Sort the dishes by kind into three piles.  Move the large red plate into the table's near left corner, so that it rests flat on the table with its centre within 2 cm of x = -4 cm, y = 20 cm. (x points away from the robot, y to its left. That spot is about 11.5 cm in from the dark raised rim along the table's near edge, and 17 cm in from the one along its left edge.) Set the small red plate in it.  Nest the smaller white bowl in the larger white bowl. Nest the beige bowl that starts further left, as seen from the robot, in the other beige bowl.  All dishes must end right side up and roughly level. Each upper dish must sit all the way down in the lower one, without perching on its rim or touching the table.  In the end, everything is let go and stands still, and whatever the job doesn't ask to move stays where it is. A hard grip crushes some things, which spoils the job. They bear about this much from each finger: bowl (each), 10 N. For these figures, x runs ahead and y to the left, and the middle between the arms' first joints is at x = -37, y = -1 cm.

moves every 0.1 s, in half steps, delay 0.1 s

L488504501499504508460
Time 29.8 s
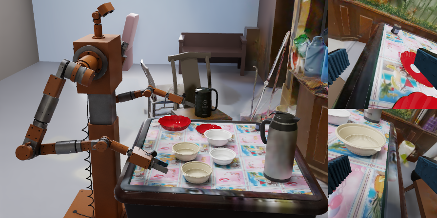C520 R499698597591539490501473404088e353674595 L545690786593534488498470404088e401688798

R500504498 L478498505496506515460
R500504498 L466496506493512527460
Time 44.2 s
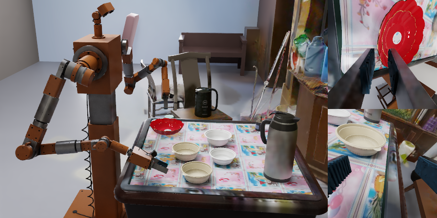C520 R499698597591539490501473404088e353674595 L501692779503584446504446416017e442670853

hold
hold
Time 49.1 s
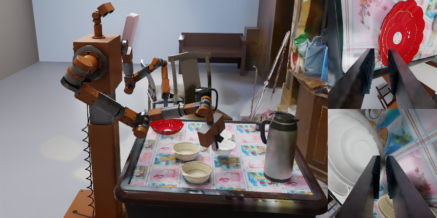C520 R561695652524593527437536432008e472655644 L501692779503584446504446416017e442669853

R506468618
R506476620498498500500
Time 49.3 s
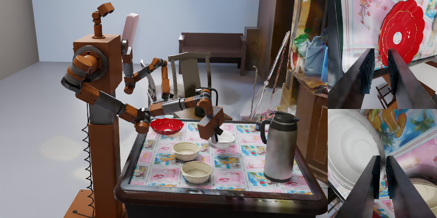C520 R562692664524593527437536432008e472652650 L501692779503584446504446416017e442669853

R504486616496498500500
R505490612
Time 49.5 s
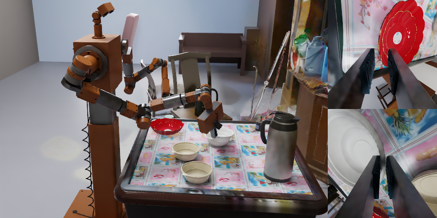C520 R562690676524594526437535431008e472649655 L501692779503584446504446416017e442669853

R503500592e502482520
R503504574498500500500e505486509
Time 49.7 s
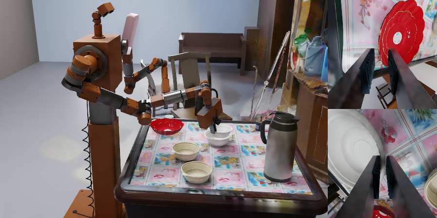C520 R563690688524593527438536430008e472646658 L501692779503584446504446416017e442669853

R501510544
R503510526
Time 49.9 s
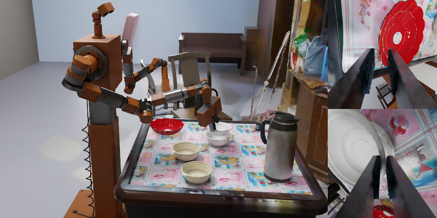C520 R563691692524594525437534430008e473645659 L501692779503584446504446416017e442669853

R502506514
R498502504
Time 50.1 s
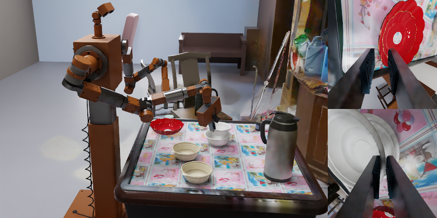C520 R563692693523594525437534430008e473645659 L501692779503584446504446416017e442669853

hold
hold
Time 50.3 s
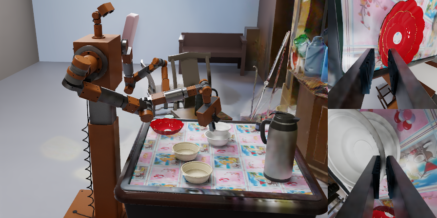C520 R563692694523594525437534430008e473645659 L501692779503584446504446416017e442669853

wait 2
R498512498
R494524499
R494530499500500498500
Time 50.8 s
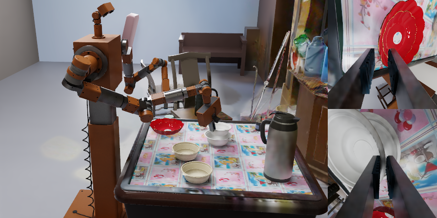C520 R563694694524594525437535430008e472646660 L501692779503584446504446416017e442669853

R496532498
R496530498e496520482
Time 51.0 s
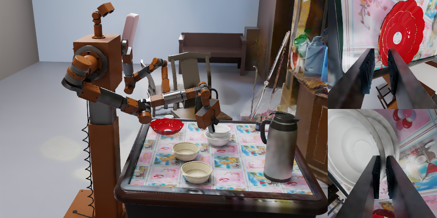C520 R562697694525594525437535431008e471648659 L501692779503584446504446416017e442669853

R498524500e502516480
R502520496
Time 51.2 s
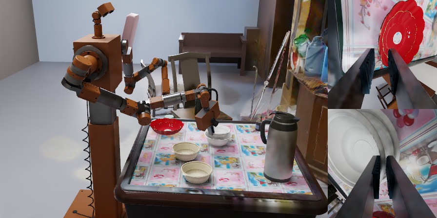C520 R562699694525594525438535430008e470649658 L501692779503584446504446416017e442669853

R500512498
R500506498500500500521
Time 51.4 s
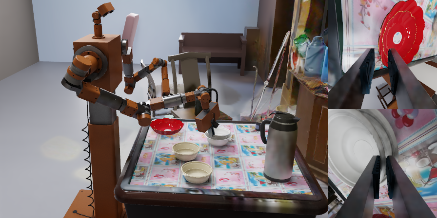C520 R562701694525594525438535430008e470650657 L501692779503584446504446416017e442669853

R500504500500500500521
R500502500500498500513
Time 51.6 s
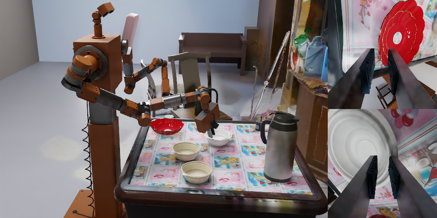C520 R562701694525594525438535430026e470650657 L501692779503584446504446416017e442669853

hold
hold
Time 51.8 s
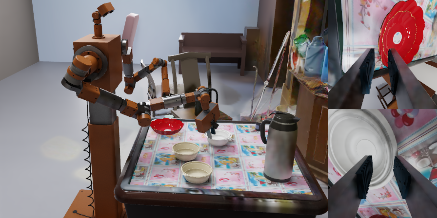C520 R562701694525594525438535430028e470650657 L501692779503584446504446416017e442669853

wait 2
R491482491
R484462484
